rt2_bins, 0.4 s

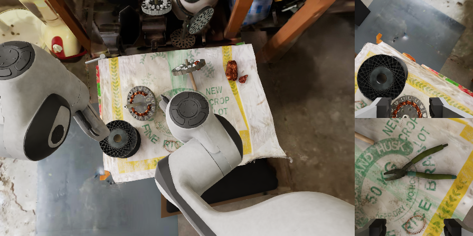R 515 -25 122, 3 -2 -100, -78 -62 -1, 61. L 560 235 204, -1 1 -100, 80 60 0, 41. Camera 415 3 753, 21 0 -98, -2 -100 0

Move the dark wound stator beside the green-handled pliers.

0 155 48 159 129 128 158 50 152 80 97 143 139 129 111
